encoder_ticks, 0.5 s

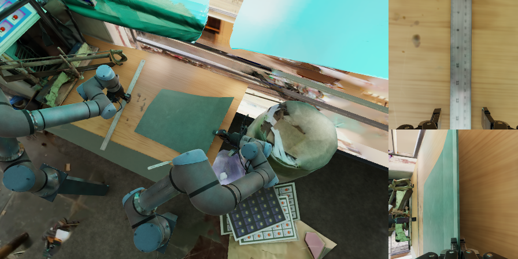R joints 48 -47 87 -80 -42 122, 603 -426 45, 10 90 -43, -4 -43 -90, 4. L joints 62 -61 102 -130 -90 -31, 595 166 25, 0 0 -100, -7 100 0, 54. Camera 212 -455 1273, 28 11 -95, 38 -93 0
2595,1515,3039,1138,1565,3436,4,2753,1358,3205,565,1023,1690,54

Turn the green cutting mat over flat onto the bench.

2592,1526,3037,1132,1562,3434,0,2753,1358,3205,565,1023,1690,54
